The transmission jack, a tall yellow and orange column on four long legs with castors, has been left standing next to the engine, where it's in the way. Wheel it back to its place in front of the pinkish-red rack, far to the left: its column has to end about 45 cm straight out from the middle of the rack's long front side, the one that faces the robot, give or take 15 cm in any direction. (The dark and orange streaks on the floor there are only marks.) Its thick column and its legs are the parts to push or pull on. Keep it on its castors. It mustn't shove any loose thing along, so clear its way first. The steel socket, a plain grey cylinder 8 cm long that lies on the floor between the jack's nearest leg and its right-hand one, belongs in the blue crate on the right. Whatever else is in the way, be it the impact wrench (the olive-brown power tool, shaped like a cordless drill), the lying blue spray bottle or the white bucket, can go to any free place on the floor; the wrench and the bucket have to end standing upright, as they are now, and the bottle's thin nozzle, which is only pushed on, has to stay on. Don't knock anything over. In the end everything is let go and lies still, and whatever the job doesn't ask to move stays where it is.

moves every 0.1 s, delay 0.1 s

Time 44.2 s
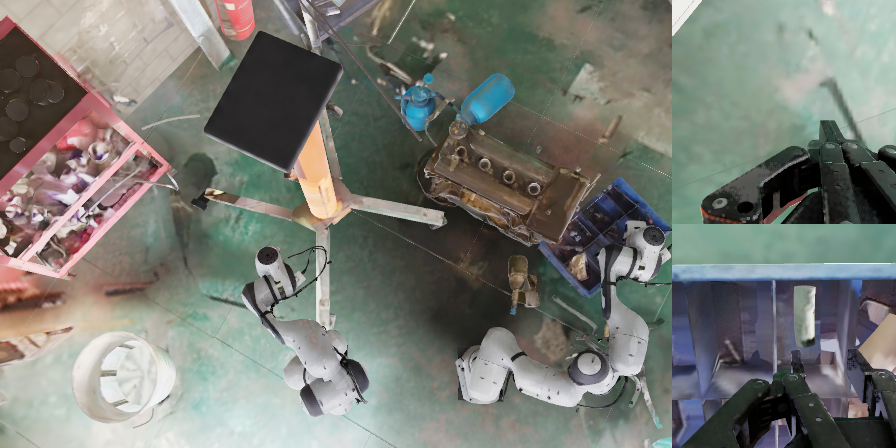C576 R710999349500600499422500437037e656999242 L390999322483597482430476433000e455982232

L522509509498503501500
L519510506498502501500
L525513507497504501500
L535516509496505502500
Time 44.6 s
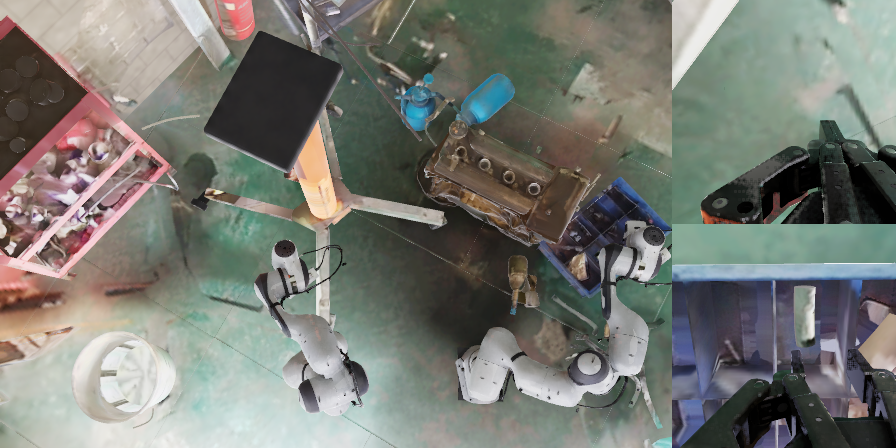C576 R710999349500600499422500437037e656999242 L400999326479596479427471438000e455981232

L522511505498503501500
L519510503498502501500
L525512503497503501500
L536517505496504502500
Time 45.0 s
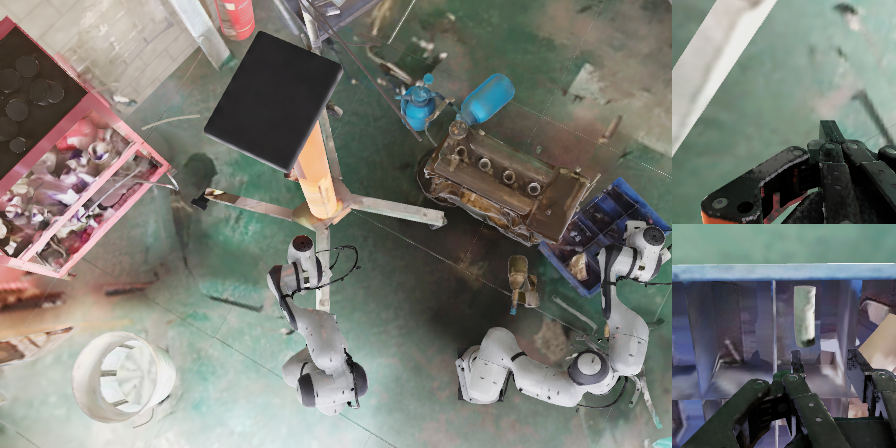C576 R710999349500600499422500437037e656999242 L411999328475594476425466443000e454981234

L522511503498502501500
L519510503498502501500
L525513503497504501500
L536518504495504502500
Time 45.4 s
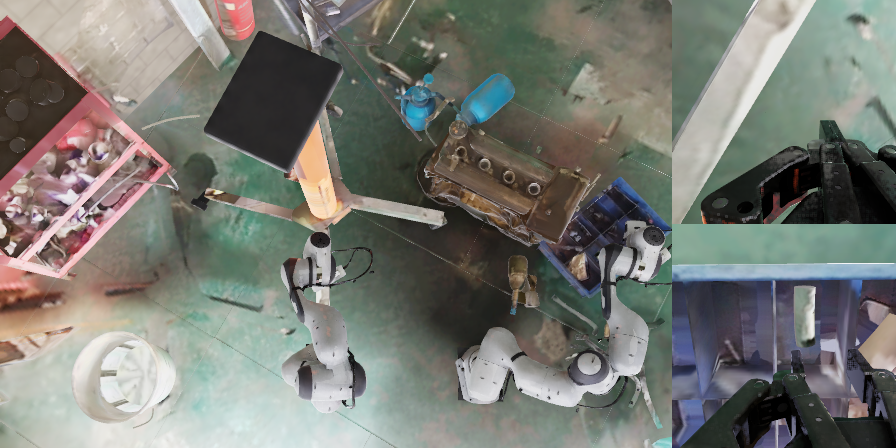C576 R710999349500600499422500437037e656999242 L421999329471592474423461449000e452979238

L522511503497502501500
L519510502497502501500
L524512502497503502500
L534517503496504503500
